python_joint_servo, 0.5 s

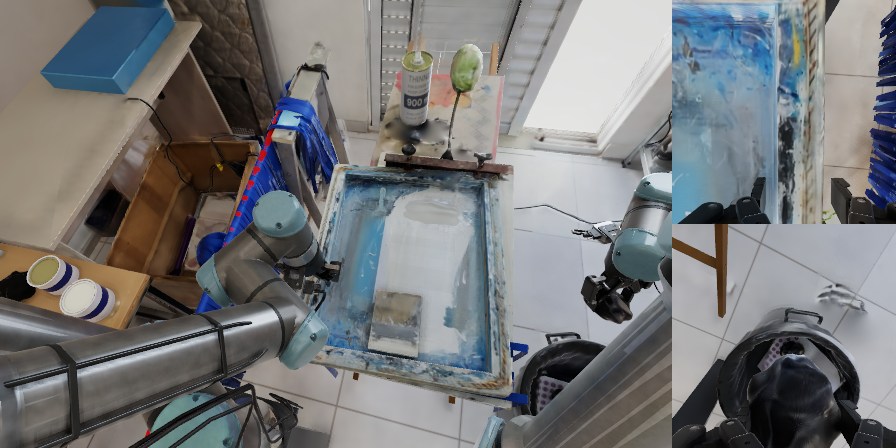R joints 66 -61 118 -135 -103 131, 450 -403 -57, -28 -13 -95, 44 -90 0, 71. L joints 58 -96 148 -145 -88 -37, 341 236 29, 7 1 -100, -8 100 0, 57. Camera 58 16 775, 49 24 -84, 25 -96 -13
right.servo_j([1.147, -1.066, 2.065, -2.361, -1.806, 2.293])
right.gripper.move(0.071)
left.servo_j([1.007, -1.676, 2.582, -2.533, -1.528, -0.637])
left.gripper.move(0.057)

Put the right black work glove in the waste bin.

right.servo_j([0.998, -1.051, 2.206, -2.462, -1.836, 2.223])
right.gripper.move(0.031)
left.gripper.move(0.056)
